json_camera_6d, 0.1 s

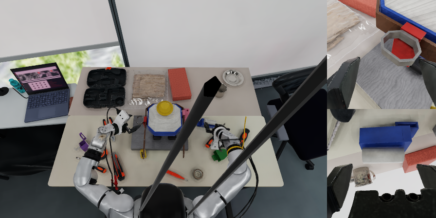R 261 85 990, -10 -28 95, -97 -17 -15, 81. L -140 58 906, 68 -26 69, 64 67 -38, 64. Camera 981, 0 -49 -87
{"right": {"position": [0.261, 0.085, 0.990], "rotation": [-0.210, 0.943, 0.257, -0.973, -0.175, -0.154], "gripper": 0.081}, "left": {"position": [-0.140, 0.058, 0.906], "rotation": [0.359, -0.699, -0.619, 0.644, 0.665, -0.378], "gripper": 0.064}}

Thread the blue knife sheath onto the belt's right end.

{"right": {"position": [0.261, 0.076, 1.015], "rotation": [-0.215, 0.945, 0.247, -0.972, -0.184, -0.145], "gripper": 0.082}, "left": {"position": [-0.139, 0.057, 0.905], "rotation": [0.357, -0.697, -0.622, 0.643, 0.666, -0.377], "gripper": 0.064}}
